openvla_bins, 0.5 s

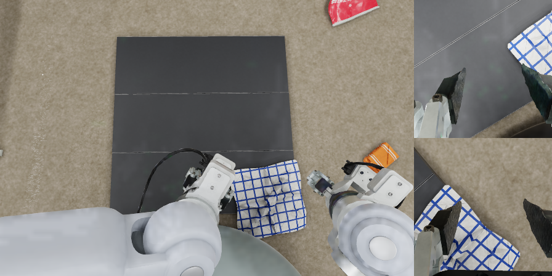R 280 109 629, 19 -8 98, 77 63 -9, 65. L 15 90 608, 16 -14 98, 86 50 -7, 59. Camera 732, 2 -17 -99

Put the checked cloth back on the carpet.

181 114 139 126 129 144 182 181 147 127 128 128 128 152
